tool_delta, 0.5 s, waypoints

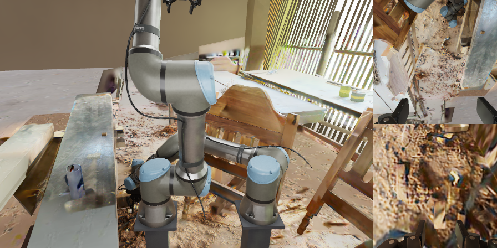R -309 1086 1319, -4 93 -37, -99 1 11, 44. L -28 -47 1145, -20 78 59, -96 -4 -27, 88. Camera 1151, 0 36 93, 100 0 0

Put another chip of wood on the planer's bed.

R501500544499501500501 L500500500500500500499
